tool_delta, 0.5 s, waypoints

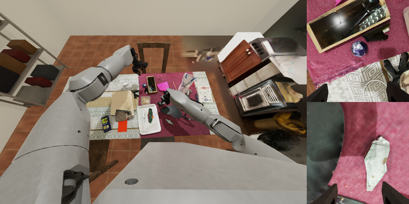R 126 831 339, 2 100 3, -63 -1 77, 50. L -127 665 586, 26 96 -7, -30 1 -95, 65. Base. Head 0 68. Camera 904, 0 93 38, 100 0 0

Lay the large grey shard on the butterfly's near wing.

R491529493500500490513 L500500500500500500501 B500500500
